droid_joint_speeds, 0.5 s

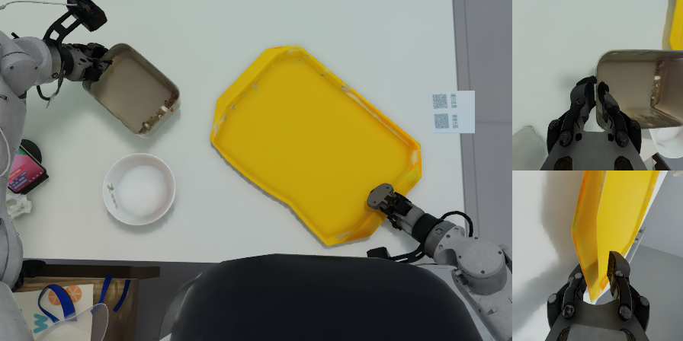R joints -107 -35 74 -103 -153 -3 -21, 325 -227 23, 54 62 -57, 37 43 82, 32. L joints 36 -54 -53 -49 39 -43 -52, 576 337 102, 36 -40 -84, -64 -76 8, 2. Camera 185 20 1040, 19 0 -98, 3 -100 0

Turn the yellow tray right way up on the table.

[-0.38, 0.19, 0.23, -0.02, 0.12, 0.26, 0.00, 0.72, 0.00, 0.00, 0.00, 0.00, 0.00, 0.00, 0.00, 1.00]
